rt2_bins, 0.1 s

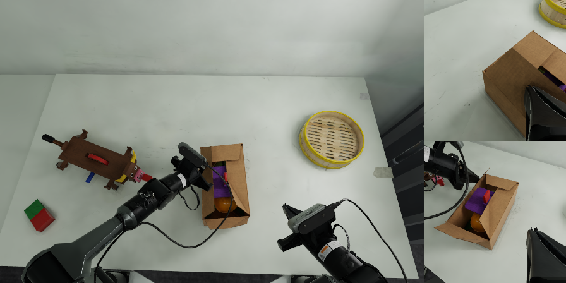R 188 -194 283, 71 40 -58, 49 -87 -1, 0. L 344 23 165, 59 -48 -66, -62 -79 2, 0. Camera 62 -21 943, 42 2 -91, 2 -100 -2

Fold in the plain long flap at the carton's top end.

0 128 128 128 128 128 128 255 128 124 120 128 128 126 255
